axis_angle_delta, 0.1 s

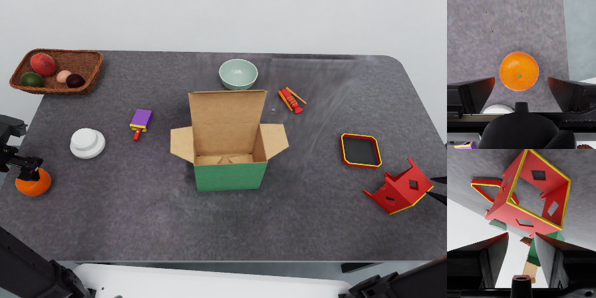R 255 -523 125, 52 62 -58, -85 42 -32, 35. L 278 515 90, -1 4 -100, 24 97 3, 87. Camera -18 5 717, 53 -1 -85, 2 -100 3

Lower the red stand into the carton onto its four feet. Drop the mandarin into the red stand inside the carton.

right position: -1.5 -3.9 -3.1; rotation: 0.67 -0.05 -0.74 20.2; gripper: 3.4
left position: 0.1 -0.4 -0.1; rotation: -0.84 -0.17 -0.52 1.3; gripper: 8.8
